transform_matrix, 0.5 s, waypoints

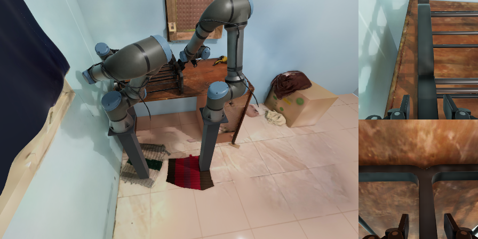R 473 -103 878, -7 62 -78, -99 -12 0, 47. L 379 352 964, 60 7 -79, 12 -99 0, 45. Camera -734 -11 1555, 69 -6 -72, -12 -99 -3
right matrix: 0.092 -0.993 -0.072 0.473 -0.777 -0.117 0.619 -0.103 -0.623 -0.001 -0.782 0.878; gripper: 0.047
left matrix: 0.788 0.122 0.604 0.379 0.096 -0.993 0.075 0.352 0.609 -0.001 -0.793 0.964; gripper: 0.045

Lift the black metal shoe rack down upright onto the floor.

right matrix: 0.093 -0.993 -0.072 0.472 -0.770 -0.117 0.628 -0.100 -0.632 -0.003 -0.775 0.877; gripper: 0.005
left matrix: 0.789 0.122 0.602 0.379 0.097 -0.993 0.073 0.353 0.606 0.001 -0.795 0.962; gripper: 0.005
